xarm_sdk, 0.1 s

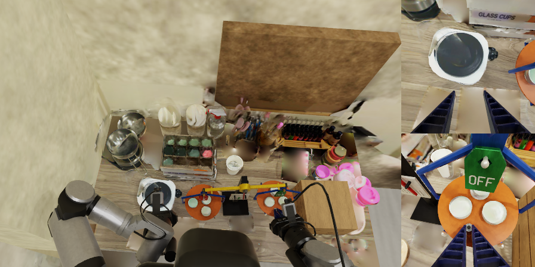R 343 -287 148, 73 24 -64, 31 -95 0, 11. L 311 154 132, 57 8 -82, 14 -99 0, 46. Camera 31 14 1301, 48 1 -88, 7 -100 2
right.set_servo_cartesian([342.7, -287.3, 147.8, 180.0, -50.3, 18.1])
right.set_gripper_position(87)
left.set_servo_cartesian([310.8, 154.4, 131.6, -179.9, -35.3, 8.0])
left.set_gripper_position(377)

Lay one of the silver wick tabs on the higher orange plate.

right.set_servo_cartesian([346.0, -286.7, 143.1, 180.0, -50.2, 18.1])
right.set_gripper_position(59)
left.set_servo_cartesian([310.6, 154.4, 131.3, -180.0, -35.2, 8.0])
left.set_gripper_position(378)
